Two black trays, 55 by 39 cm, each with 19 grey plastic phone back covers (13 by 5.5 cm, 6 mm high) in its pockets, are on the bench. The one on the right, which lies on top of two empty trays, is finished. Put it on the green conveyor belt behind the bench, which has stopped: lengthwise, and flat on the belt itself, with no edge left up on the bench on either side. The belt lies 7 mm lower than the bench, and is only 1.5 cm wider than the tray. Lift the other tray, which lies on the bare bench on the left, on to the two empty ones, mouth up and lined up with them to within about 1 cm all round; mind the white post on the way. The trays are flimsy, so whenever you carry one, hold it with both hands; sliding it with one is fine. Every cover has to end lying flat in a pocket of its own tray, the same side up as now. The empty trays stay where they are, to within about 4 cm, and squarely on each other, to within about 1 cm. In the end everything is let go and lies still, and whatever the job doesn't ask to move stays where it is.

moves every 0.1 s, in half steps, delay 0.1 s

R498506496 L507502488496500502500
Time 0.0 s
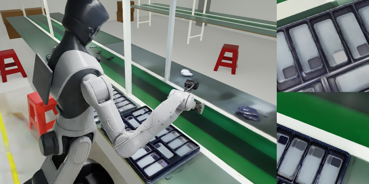C530 R575658484543558569585500447121e487666418 L425689648580557518523498403121e345674567

R495512492497502501500 L514502476493500508500
R491528483495506501494e473490463 L533506445487502513492e466476510
R487540476495508501494e462486454 L547508421480502518492e461472518
R477562461488510504480 L559518393477504523475
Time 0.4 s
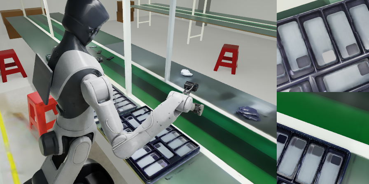C530 R574661482545558567583499445118e483666415 L430690642576563514525491404116e343672568

R474572454486512503483 L570520383476504525479
R471580452487514506466e437506474 L575522379477502523465e499486541
R469584451489516507474e434500470 L576520382479502520475e501484552
R467588445485516510463 L569530378481502519466
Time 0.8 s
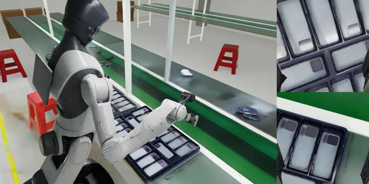C530 R570673474549564559578497438091e474667410 L442694622565576503529479407087e342670573

R466588447485516510475 L570530379482498517478
R467584450488516509477 L571530377484496516479e547510542
R465584449488518512488 L573530378484496511489e552508545
R467582450488518512493e453496488 L565536380486498512494
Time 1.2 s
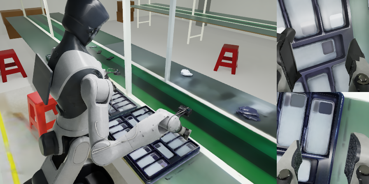C530 R564690463552573546571494430050e462669408 L455701598554584494537470412050e349671580

R468578453488516512500e459494487 L563540379486496512500
R468572455487514513500 L562538381488494509500
R474564461490514513500 L560538384488494509500e572520497
R481552470492512509500 L548532401489496507500e558512500
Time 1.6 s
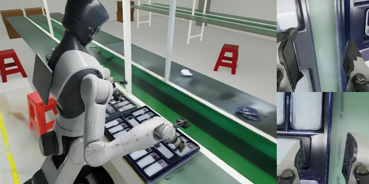C530 R558707452550581531561492421044e453669407 L469710572546588489546465418045e364677580

R482542475493508508500 L539526423493498503500
R489528484497506505500 L526518448496496502500
R493520489498504503500 L516512465
R496510495 L509504485
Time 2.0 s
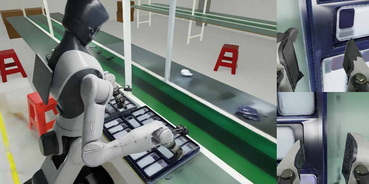C530 R555714447548584525557492418044e451669407 L476715558544589486550463421045e372680578

R497506498 L503500495
hold
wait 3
R486504489 L491504492498500499495
R472508481 L479508485498500499495
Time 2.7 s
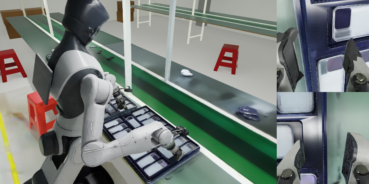C530 R555715447548584525557492418044e449669407 L476715556544589486550463421044e372680577

R446510463499502502492 L451514468500500500493
R427510451499502502492 L435516456
R411514439499502502491 L420520443500500500494
R402516434499502502494 L416520442
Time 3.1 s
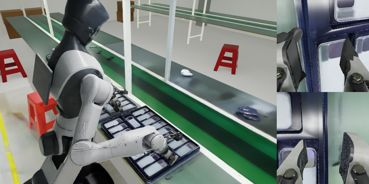C530 R546717441548585524557492418037e439667406 L469717552545588487550463422038e365679574

R405518433499504502493 L416522442499502502494e409478438
R410518436499504502495 L423522446500502500495e412474429
R433516453499504502493 L441522458497498501493
R452516467499502502495 L456524469498498503495
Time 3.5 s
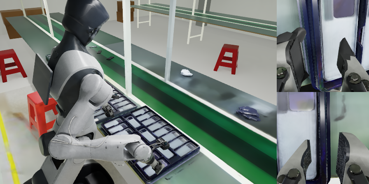C530 R528720429548584524556492418029e419660408 L454721542547588488549463421031e347675564

R479518485 L476524486
R493522491 L488524493e484492465
R501518498500500500490 L494518499500502500492e488494462
R502514501500500500490 L494514499497498501492
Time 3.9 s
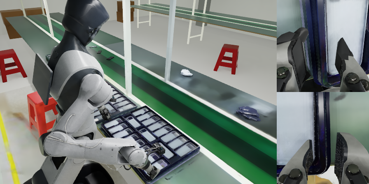C530 R522724424547585523555492417023e414657410 L449726538546588488549463421026e342672559

R502512501500500500494 L496512502499498502494
R502510501 L498510499
R502508501 L499508497
R502506501 L502508497
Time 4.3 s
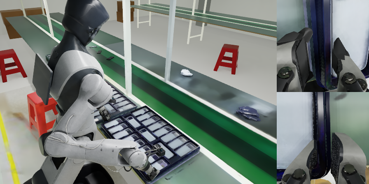C530 R522726424547585523555491417015e414658410 L448728538546588488550463421020e341672556

R500506504502500501485 L501506494500502500480
R499504506501500498485 L501504494500502500480e501500482
R502502501501502498491 L498506499500500500489e499500483
R502500501500502500491 L498504499499498502489
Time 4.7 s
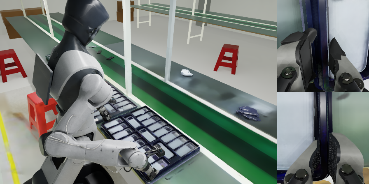C530 R522728424548585523556491417009e414659410 L449728538546588488549463421012e341672555

R502500501500500500491 L498504499499500502489
L498504499
L498504499
L498504499
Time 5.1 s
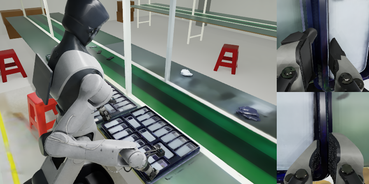C530 R522728424548585523555491417009e415659411 L449728538546588488549463421012e341672554

L498504499
L498504499
L498504499
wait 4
R508496507 L507498504
R516494512 L514494508
R537488527 L534490525501498498490
R552486541500500500491 L549488539
R570482558499498502491 L565484555501496498490
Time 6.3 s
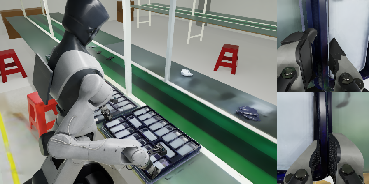C530 R525727427546586522555492417010e419661410 L453727541545588488550463421012e346675555

R581476567499498502491 L574480563
R587476576499498502491 L579480571501496498490
R588478579497498501491 L581482575500496500490
R587478580497496501491 L580484573
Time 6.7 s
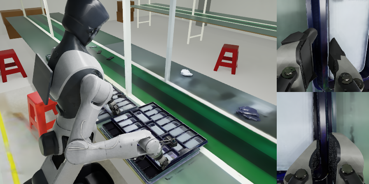C530 R539725440543588520555492417010e436669409 L467725553545589488552464422011e360681561

R585478579496496502491 L577484574498496499490
R585480579495496504491 L575486573497496501490
R585482579495498504491 L575488573496496502490e582494558
R580488576496498502491e619488520 L573492572e574488559
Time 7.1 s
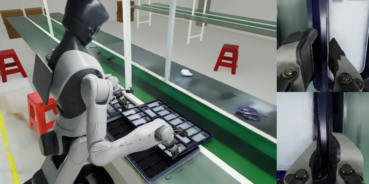C530 R555723455538591518557492418010e459673413 L481723568544589488554463425011e376682568

R578494575497498501491e608482523 L568498569502496501490
R571496561 L561502558501496498490
R563496554 L556500550
R567496559501498498491 L559500557503498495490e548480533
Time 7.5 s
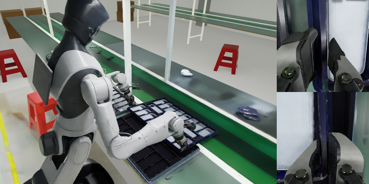C530 R569724469536592516558491419010e479672419 L494724581544589489556463426011e390680576

R575496566e571488552 L569498565504496493490e553476536
R581498572505500496491e572484562 L574500570506496494490
R586500570504500493491 L580502569507496492490
R583500564503500495491 L578502564505496491490
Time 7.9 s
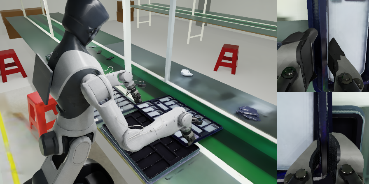C530 R583725482537591518559492419009e492670431 L508725594547588492556463425011e401675581

R578500561503500495491 L574502559504496493490
R564498548 L563500547503496495490
R552496538 L551498540503498495490
R538496525 L534496525
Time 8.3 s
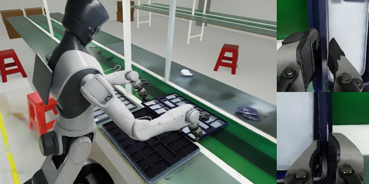C530 R596726492539590519559491419009e501667444 L520726603551586496555463425010e412670583

R526496518 L522496518
R514496508 L513496510
R506496501 L505496503
R503496499 L502496501
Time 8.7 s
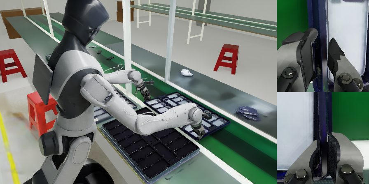C530 R601726496539590519559491419009e505664450 L525727607552585496555463425010e417666584

R503496499
R503496499
R503496499
R503496499
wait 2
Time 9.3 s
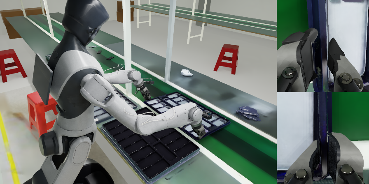C530 R601726496540590519558491419009e505664451 L525726607552585496555463425010e418666584

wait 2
R509500505 L509502505
R515502509503500499491 L516504512
R525508520504500498491 L528508524504500498490
R533516527502500497491 L535514531505500496490
R528522526503500495491 L532520529505498496490
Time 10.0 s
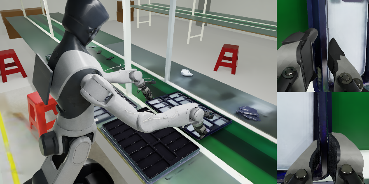C530 R605727498541589520558492419009e507662454 L530727610554584497554463424010e422663584

R523526521506500494491 L525524524506498494490
R510532511506500494491 L511526513506500494490
R501530505503500495491 L503526507505500496490
R497528501502500497491 L498524503505500496490
